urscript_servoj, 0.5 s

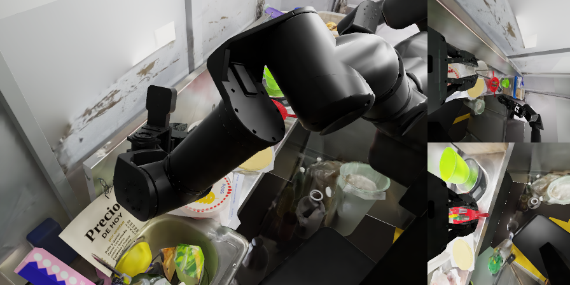R joints -94 -51 102 -129 49 -42 52, 341 -77 78, 26 23 -94, -66 75 1, 27. L joints -14 126 -71 -103 95 -49 -62, 324 446 253, 52 -74 -43, -82 -57 0, 24. Camera -159 757 740, 57 -46 -68, -62 -78 0
servoj([-1.6412, -0.8938, 1.7833, -2.2443, 0.8570, -0.7406, 0.9136]) # right
rq_move(181) # right
servoj([-0.2376, 2.2078, -1.2353, -1.7935, 1.6612, -0.8564, -1.0735]) # left
rq_move(191) # left

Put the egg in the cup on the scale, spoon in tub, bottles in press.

servoj([-1.6063, -0.8722, 1.8028, -2.2163, 0.9119, -0.7208, 0.8952]) # right
rq_move(167) # right
